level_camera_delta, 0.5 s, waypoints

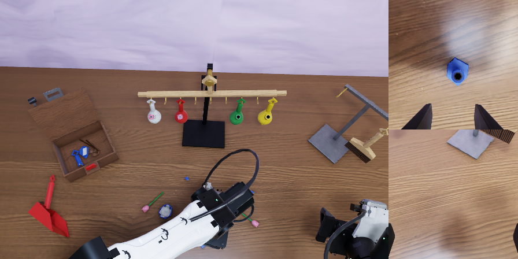R 360 665 131, 16 63 76, 98 0 -21, 96. L 39 767 108, -2 100 -2, 97 2 -23, 38. Camera 849, 2 88 47, 100 -2 0

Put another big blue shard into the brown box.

R500500500500500500500 L503558502501500499501
